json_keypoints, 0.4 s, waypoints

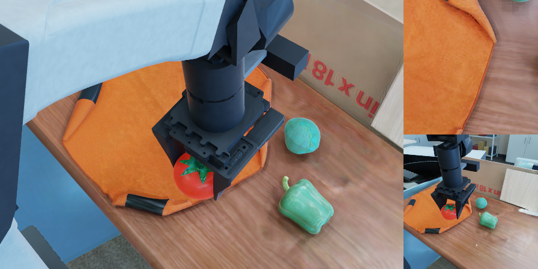R 237 46 79, 12 2 -99, 14 -99 0, 55. Camera 30 -189 588, 40 44 -81, 74 -67 0
{"arm": {"points": [222.6, 43.4, 197.9, 231.4, 83.2, 78.9, 241.9, 8.7, 78.6]}}

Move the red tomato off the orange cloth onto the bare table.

{"arm": {"points": [189.6, -4.1, 175.9, 206.0, 29.3, 56.8, 203.3, -39.0, 56.8]}}
